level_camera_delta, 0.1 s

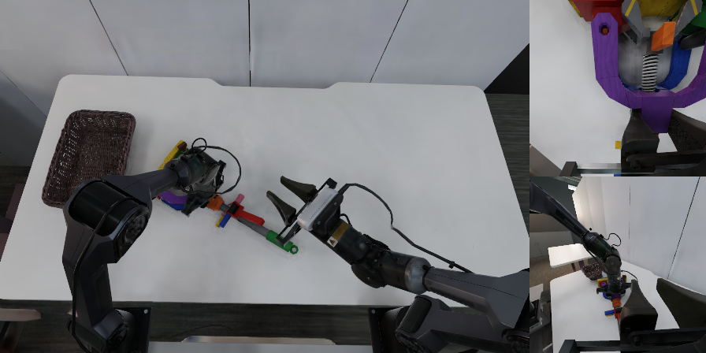R 46 632 256, -75 9 66, 66 0 75, 35. L -137 867 331, -9 99 7, 52 -1 85, 36. Camera 903, 2 91 41, 100 -3 0

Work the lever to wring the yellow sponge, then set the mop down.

R500500500500500500501 L500502499499500500464
